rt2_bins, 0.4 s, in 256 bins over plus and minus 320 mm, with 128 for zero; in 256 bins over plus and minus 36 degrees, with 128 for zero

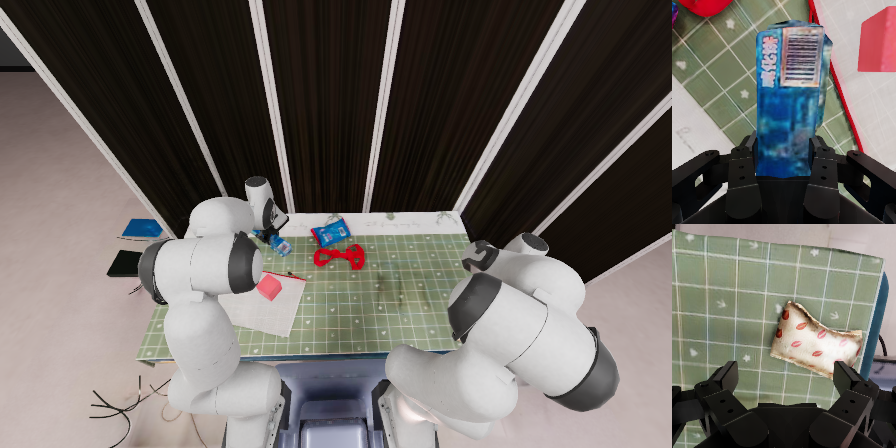R 324 -547 164, 0 1 -100, -99 -14 0, 85. L 575 262 143, 1 0 -100, -82 57 0, 39. Camera -94 2 1080, 63 -1 -78, 0 -100 2

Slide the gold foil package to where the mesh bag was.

0 128 128 128 128 128 128 0 128 128 128 128 128 128 138
